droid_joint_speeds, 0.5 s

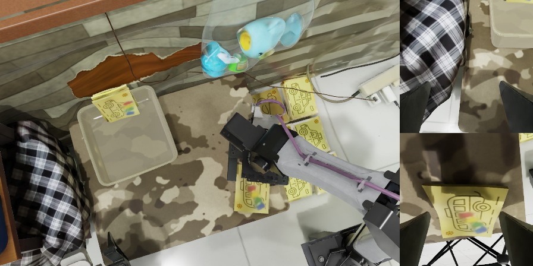R joints 32 102 60 -47 0 55, 223 -135 23, 2 1 -100, -40 -92 -2, 87. L joints -55 22 15 -29 -53 -30, 196 251 120, 94 7 -35, 8 -100 0, 87. Camera 180 14 948, 20 -7 -98, -31 -95 0

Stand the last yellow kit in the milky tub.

[0.00, 0.02, 0.00, 0.01, 0.00, 0.00, 0.00, 0.00, 0.00, 0.00, 0.00, 0.00, 0.00, 0.00]
